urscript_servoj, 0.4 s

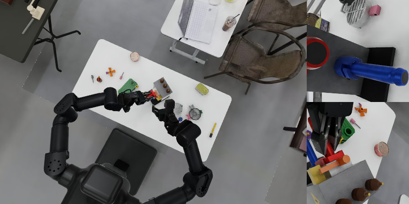R joints -63 -44 53 -99 -109 63 -27, 512 -69 306, 38 55 -74, 58 -77 -26, 69. L joints -60 37 -69 -91 -84 -39 -22, 549 20 198, 50 -54 -68, 51 82 -27, 24. Camera 423 -72 1383, 9 4 -100, 45 -89 0
servoj([-1.1045, -0.7598, 0.9301, -1.7261, -1.9071, 1.0939, -0.4703]) # right
rq_move(89) # right
servoj([-1.0464, 0.6406, -1.2092, -1.5869, -1.4712, -0.6795, -0.3891]) # left
rq_move(198) # left

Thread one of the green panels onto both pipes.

servoj([-1.0469, 0.6409, -1.2098, -1.5846, -1.4779, -0.6762, -0.3787]) # left
rq_move(138) # left
